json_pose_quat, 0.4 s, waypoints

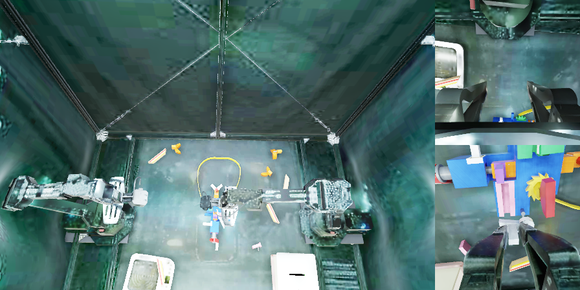R 20 -52 123, -1 -1 -100, 100 -9 0, 10. L 2 336 276, 1 -9 -100, 100 2 1, 51. Camera -226 20 1231, 44 -2 -90, 1 -100 2
{"right": {"position": [0.020, -0.052, 0.123], "rotation": [0.000, 0.737, 0.676, -0.004], "gripper": 0.010}, "left": {"position": [0.002, 0.336, 0.276], "rotation": [0.035, 0.701, 0.712, -0.026], "gripper": 0.051}}

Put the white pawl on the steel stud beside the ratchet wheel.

{"right": {"position": [0.019, -0.052, 0.119], "rotation": [0.000, 0.734, 0.679, -0.004], "gripper": 0.000}, "left": {"rotation": [0.035, 0.701, 0.712, -0.027], "gripper": 0.052}}
